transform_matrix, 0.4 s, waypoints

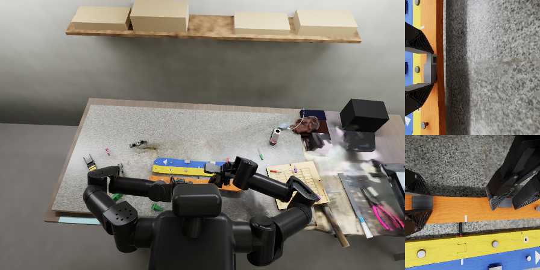R 332 -62 61, 0 42 -91, 100 -2 -1, 20. L 333 85 61, 50 -1 -87, 2 100 0, 46. Camera -151 -37 1344, 53 2 -85, 5 -100 0
right matrix: 0.026 1.000 0.002 0.332 0.907 -0.024 0.420 -0.062 0.420 -0.009 -0.907 0.061; gripper: 0.020
left matrix: -0.865 0.021 0.502 0.333 0.020 1.000 -0.008 0.085 -0.502 0.003 -0.865 0.061; gripper: 0.046

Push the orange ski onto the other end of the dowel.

right matrix: 0.024 1.000 0.004 0.324 0.907 -0.023 0.420 -0.062 0.420 -0.007 -0.907 0.050; gripper: 0.000
left matrix: -0.865 0.020 0.502 0.326 0.017 1.000 -0.010 0.085 -0.502 0.000 -0.865 0.051; gripper: 0.001
